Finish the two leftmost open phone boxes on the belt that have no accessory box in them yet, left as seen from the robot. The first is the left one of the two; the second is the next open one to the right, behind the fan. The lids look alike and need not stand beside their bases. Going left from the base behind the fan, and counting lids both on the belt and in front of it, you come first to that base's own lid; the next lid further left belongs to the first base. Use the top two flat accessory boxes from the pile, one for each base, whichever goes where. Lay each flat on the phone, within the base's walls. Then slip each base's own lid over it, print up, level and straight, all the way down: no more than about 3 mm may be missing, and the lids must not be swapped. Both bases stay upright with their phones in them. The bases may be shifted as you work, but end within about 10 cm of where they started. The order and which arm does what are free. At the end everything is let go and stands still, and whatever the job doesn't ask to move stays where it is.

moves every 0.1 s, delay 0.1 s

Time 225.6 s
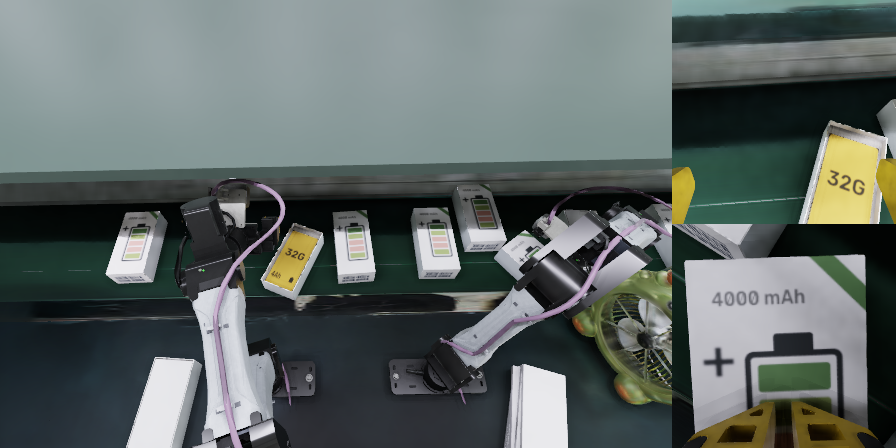C557 R621696351482592534583496555008 L450659354505560580600499494094

R508515505499499497500
R507515505
R507514505
R507514505
R507514505
R507514505
R507514505
R507514505
R507514505
R507514505
R507514505
R507514505
R507514505499499497500
R507514505
R507514504
R507514505
R503504502499499499500
R500493498498500501500
R502483499499500500500
R505473500501500498500
R499466498503500496540
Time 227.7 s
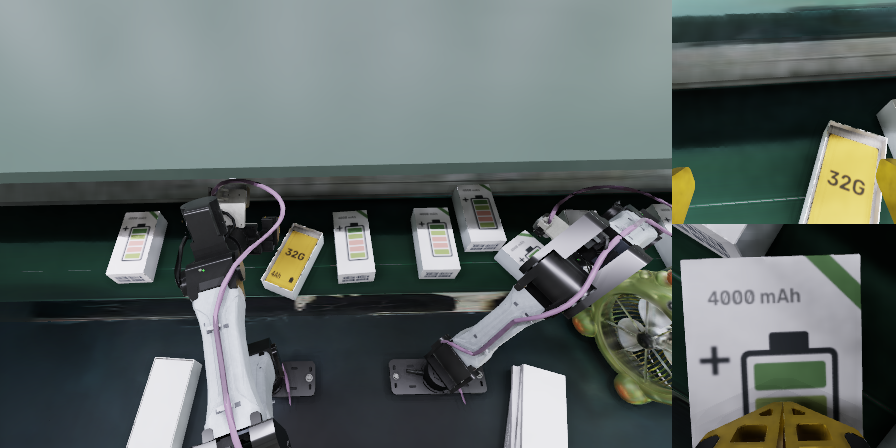C557 R622695351483593534583495556000 L450659354505560580600499494094

R492462494504500495540
R487469491505499493540
R486477489505499493540
R488488490505498493540
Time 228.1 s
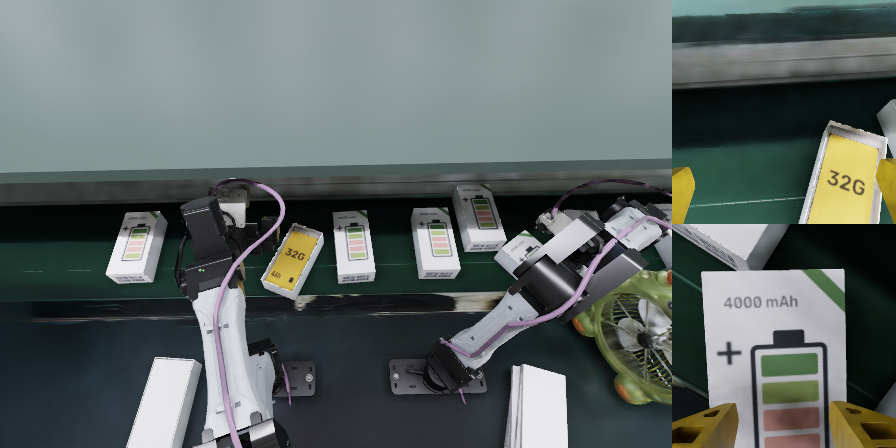C557 R621689351487592536583491555047 L450659354505560580600499494094

R494493494505499493528
R497493497506499492512
R499490498506499491500
R499488498506499491500
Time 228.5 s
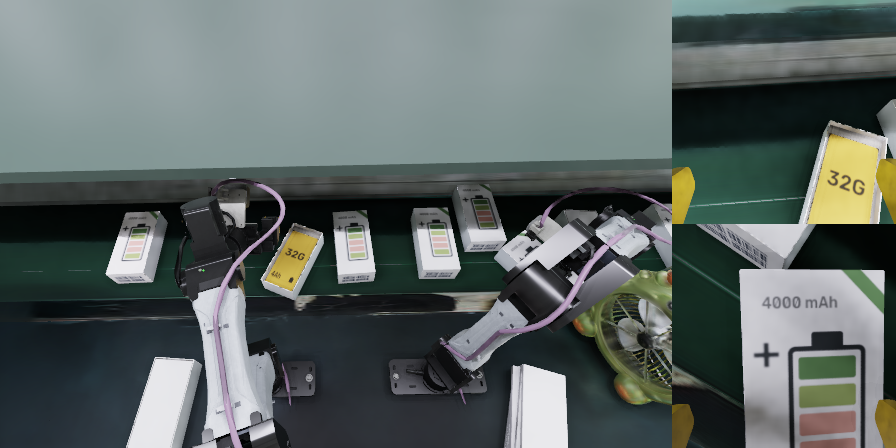C557 R616691347488592537582488556093 L450659354505560580600499494094

R500488498506499491500
R502487499505499493500
R503487500504499494500
R504487501504500495500
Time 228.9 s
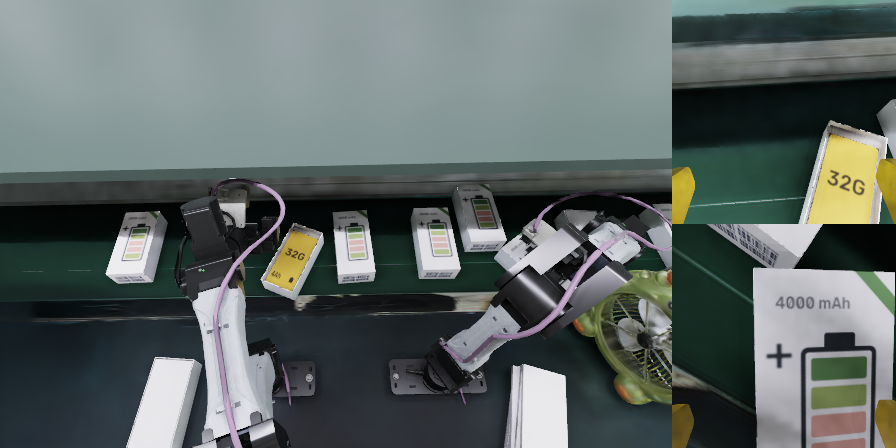C557 R614691346492592539580482557093 L450659354505560580600499494094

R503487500503500496500
R502487499503500497500
R502486499503500497500
R502487499503500497500
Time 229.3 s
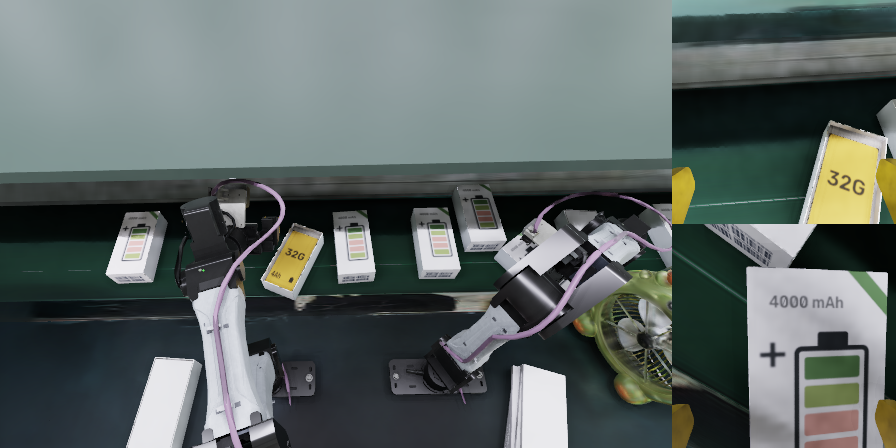C557 R615691347494591540580480557093 L450659354505560580600499494094

R500492500
R499497501
hold
hold
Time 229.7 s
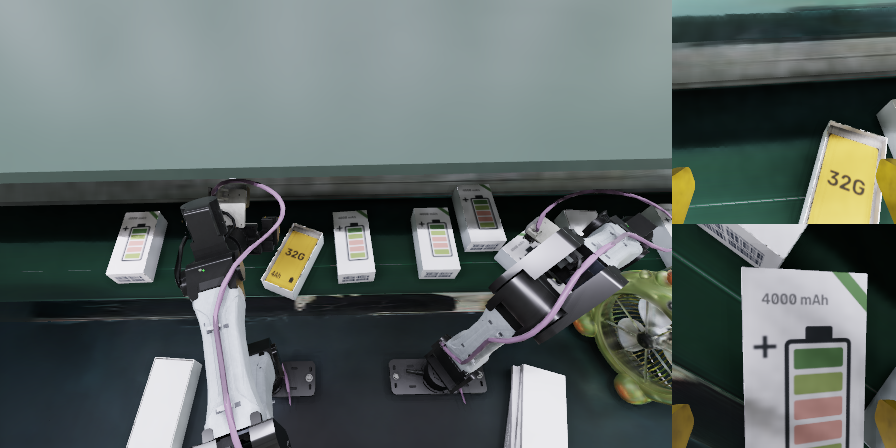C557 R616688346497591542579476556093 L450659354505560580600499494094

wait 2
R502507505501501500500
R505514508501502499500
R507516510
R510517510
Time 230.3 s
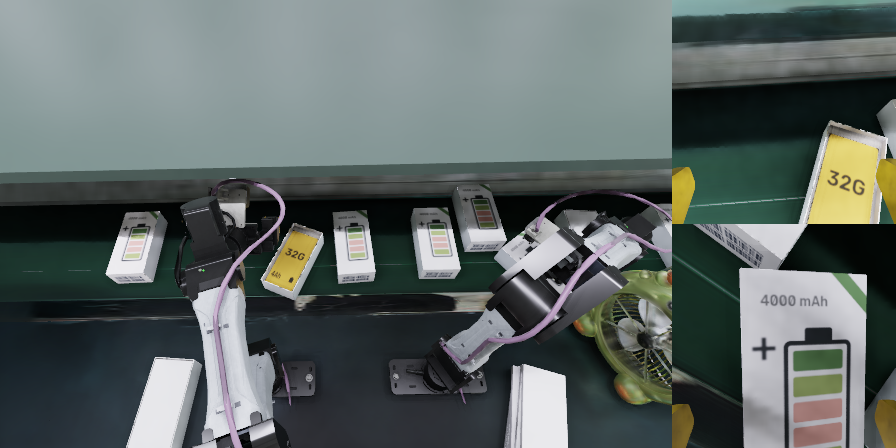C557 R616689347498590543579475556093 L450659354505560580600499494094

R510515510
R510512509499501502500
R510509510497501503500
R512506511496501505500
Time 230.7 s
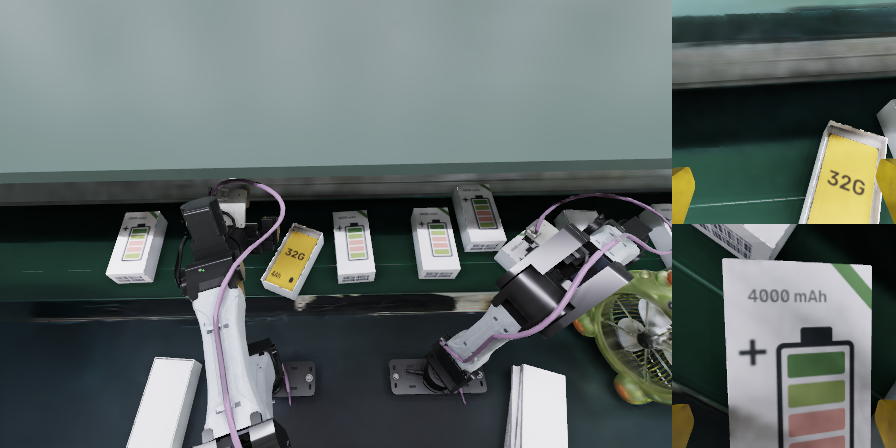C557 R618693348497590543580477555093 L450659354505560580600499494094

R510506510494501507500
R505508507492501510500
R504510506492500510500
R504510505492500509500
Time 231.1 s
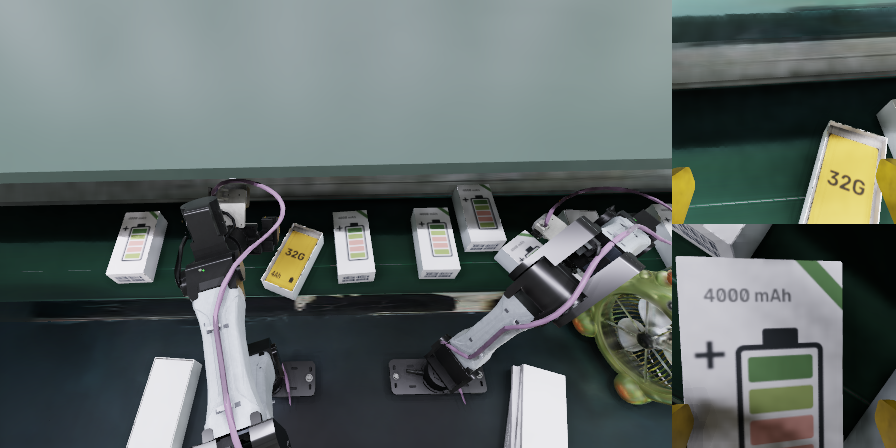C557 R623693351493591540581482556093 L450659354505560580600499494094

R503509504494500507500
R500510502495500505500
R498512501496500504500
R498513501496500503500
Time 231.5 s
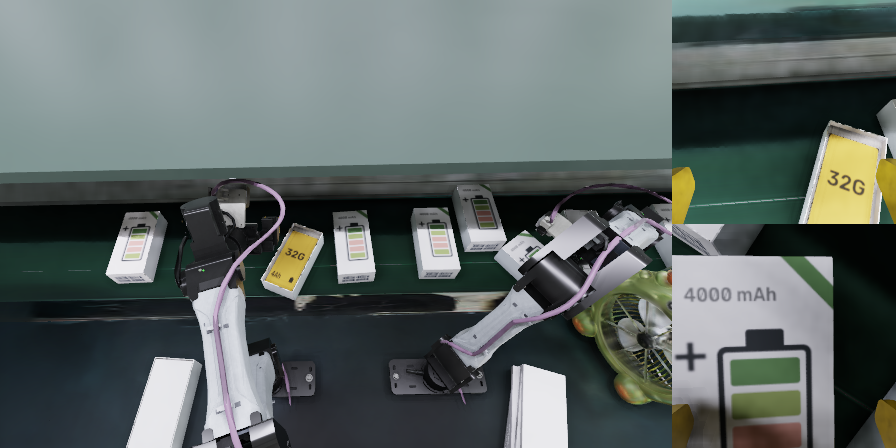C557 R624694352488592537582488556093 L450659354505560580600499494094

R499515501496500503500
R498518501496500503500
R498519500496500503500
R498519500496500503500
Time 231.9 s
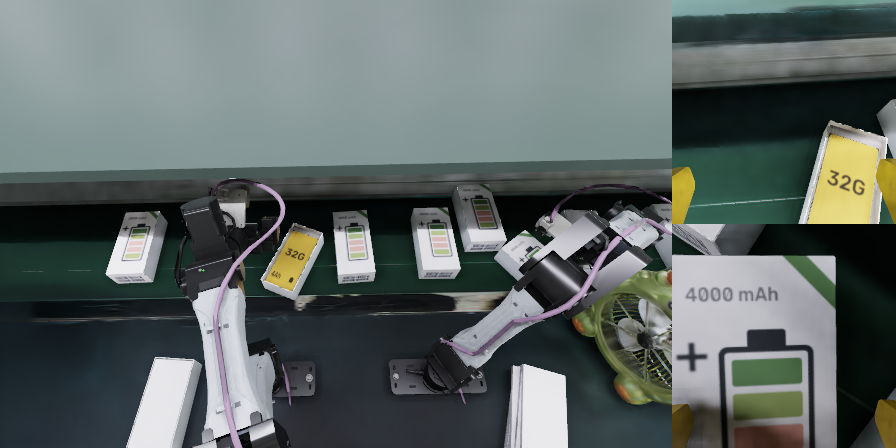C557 R624695352487592537582489557093 L450659354505560580600499494094

R498519500496500503500
R498519500496500503500
R498519500496500503500
R498519500496500503460
R498519500497500502460
R501517502498500500460
R505516503498500498460
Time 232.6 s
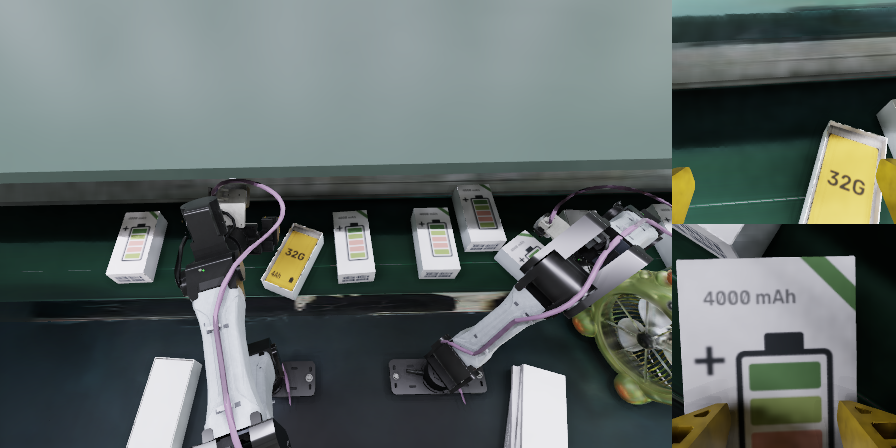C557 R622696351483592535583494556055 L450659354505560580600499494094

R506516503498500498460
R506515503498499497474
R507513502498499496492
R506512501498499497500
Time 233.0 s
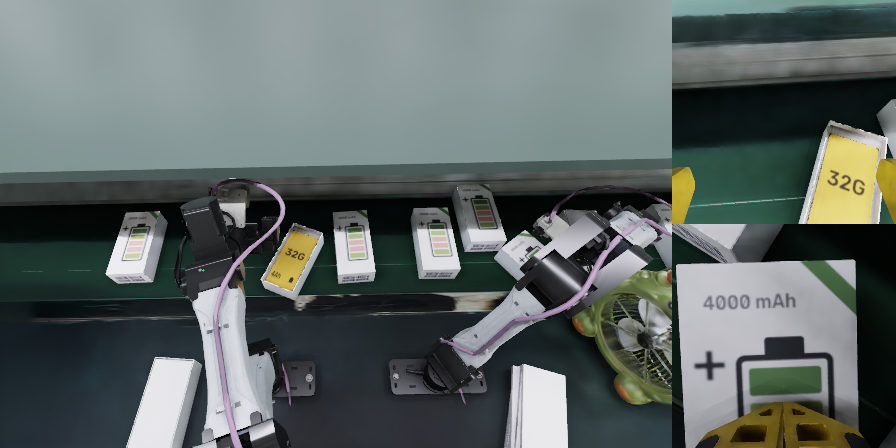C557 R622696352482592535583494556000 L450659354505560580600499494094

R505512501498499497500
R505512501498499497500
R505512500498499497500
R505512500498500497500
R505512500497500498500
R505512500498499498500
R505512500498499498500
R505512500498500498500
R505512500498500498500
R505512500498499497500
R505512500498500498500
R505512500498500498500
R505512500498499498500
R505512500498500498500
R505512500498500497500
R504502499499500498500
R504492498500500499500
R500488495501500497534
R497483493502500495534
R492480491502500493540
R489477489503500491540
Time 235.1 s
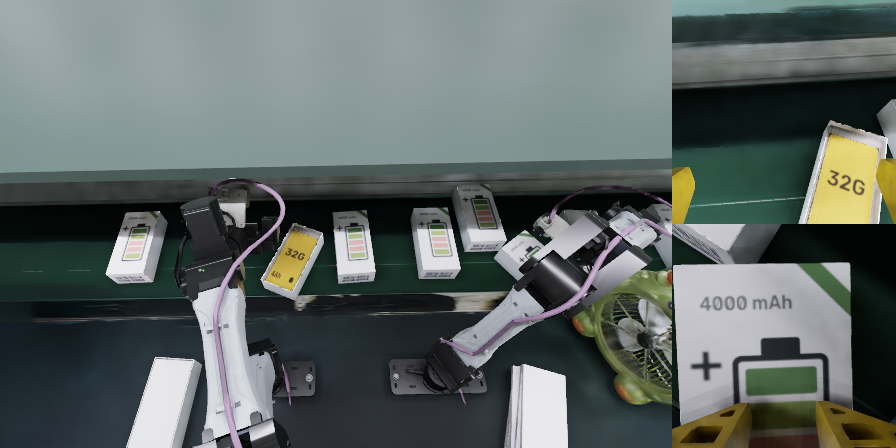C557 R621695352484592536582492556037 L450659354505560580600499494094

R493477490504500489540
R495479491505500488531
R496485493505500489517
R496489494505500490507
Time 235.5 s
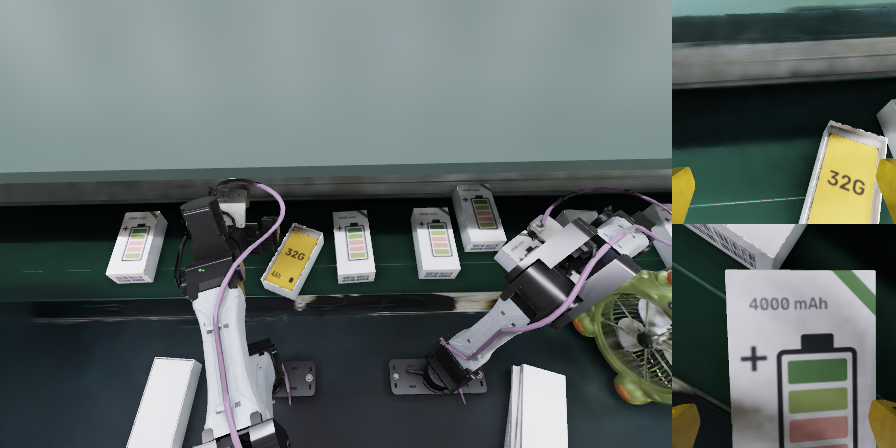C557 R617692348490592539582486556090 L450659354505560580600499494094

R501493498505500490500
R506495501506500490500
R510497504505500492500
R511497505504500493500
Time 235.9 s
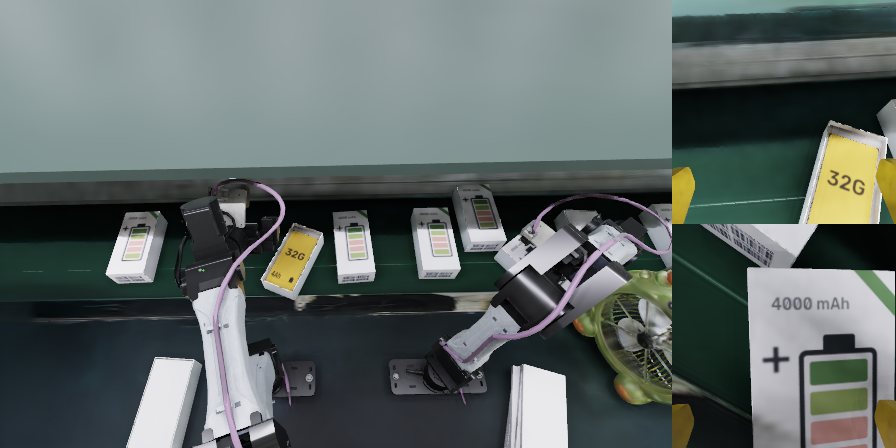C557 R615693347494591541581480556093 L450659354505560580600499494094

R511497506503500495500
R509501505502500497500
R508502505
R508502506
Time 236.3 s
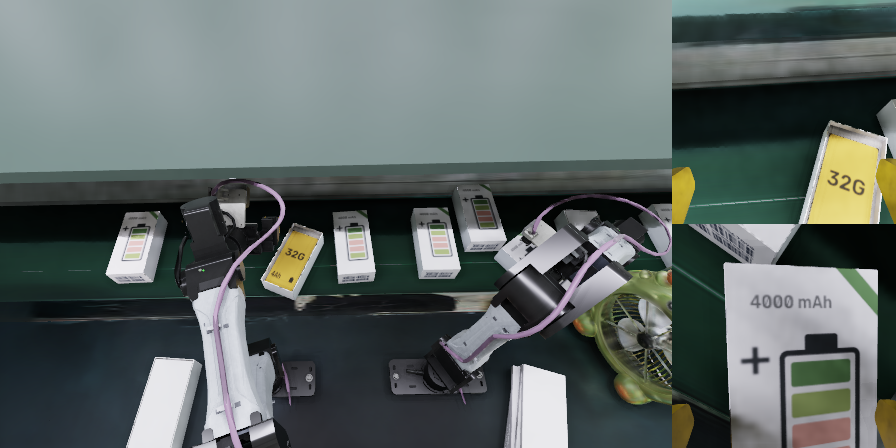C557 R617694348497590543580476555093 L450659354505560580600499494094

R508498505
R510495506
R513492508
R514491509
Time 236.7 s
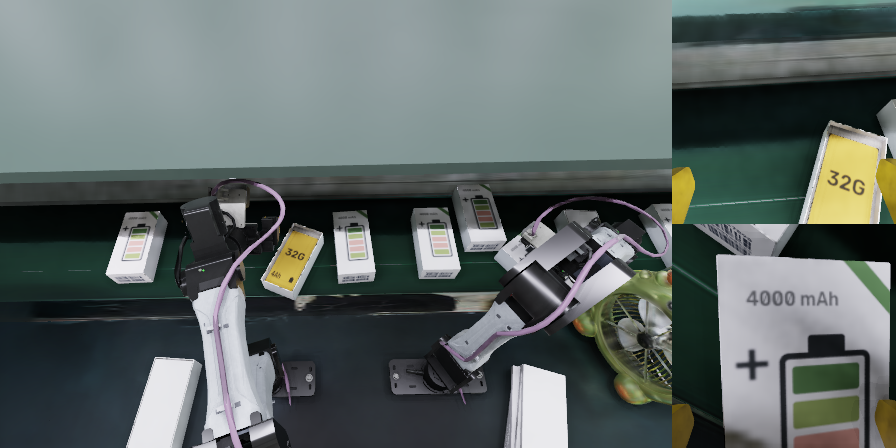C557 R618696349496590542580478555093 L450659354505560580600499494094

R512492507
R509492505
R507492504
R506492504
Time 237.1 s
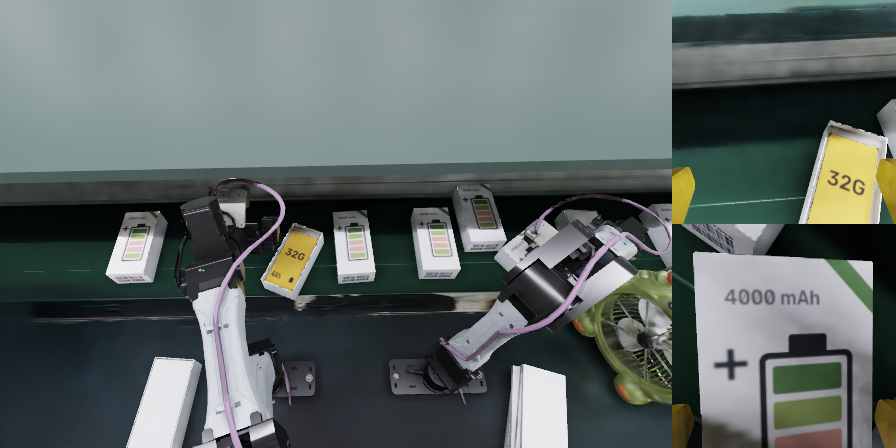C557 R619696350497590543580477555093 L450659354505560580600499494094

R506492503
R506492503
R505493503
R503496501
hold
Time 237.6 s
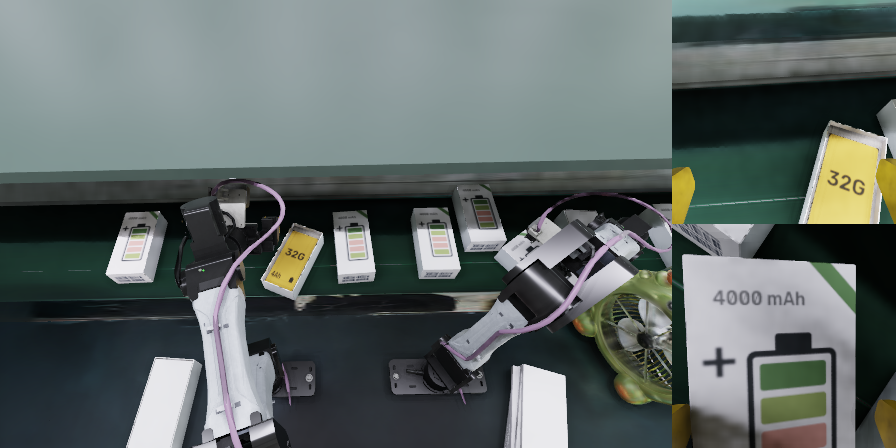C557 R621694351498590544580475555093 L450659354505560580600499494094

hold
hold
R499501499497500504500
R498503498494500507500
R498505498492501509500
